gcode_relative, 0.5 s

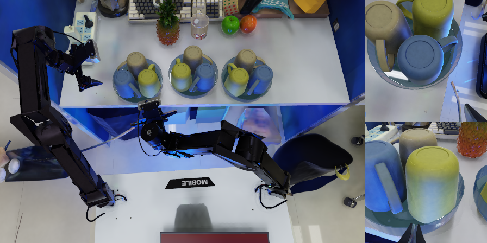R 327 130 95, 94 23 -24, 24 -97 2, 0. L 419 299 181, 13 -58 -80, -97 -24 2, 87. Camera -35 27 925, 32 -2 -95, -7 -100 0

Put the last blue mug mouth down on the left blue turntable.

M2
